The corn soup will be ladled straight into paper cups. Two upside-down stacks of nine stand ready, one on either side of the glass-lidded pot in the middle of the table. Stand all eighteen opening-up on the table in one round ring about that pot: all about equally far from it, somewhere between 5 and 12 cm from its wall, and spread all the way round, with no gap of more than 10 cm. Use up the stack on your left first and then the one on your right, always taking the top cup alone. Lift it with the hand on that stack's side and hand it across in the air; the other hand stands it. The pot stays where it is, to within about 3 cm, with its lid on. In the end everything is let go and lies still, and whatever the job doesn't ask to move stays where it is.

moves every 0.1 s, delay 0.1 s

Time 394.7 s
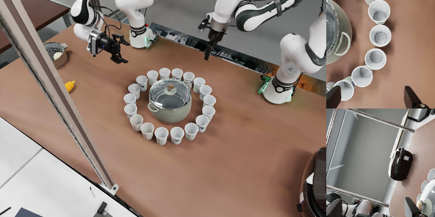C553 R461679469582500443480594472089e445605595 L565702493491599504546501589089e687601484

hold
hold
hold
hold
hold
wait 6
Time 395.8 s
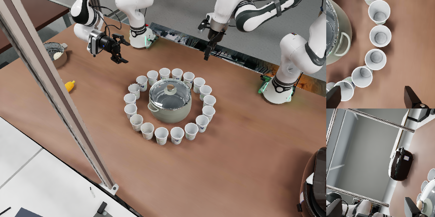C553 R461679469582500443480594472089e445605595 L565702493490599504546501589089e687601484

done
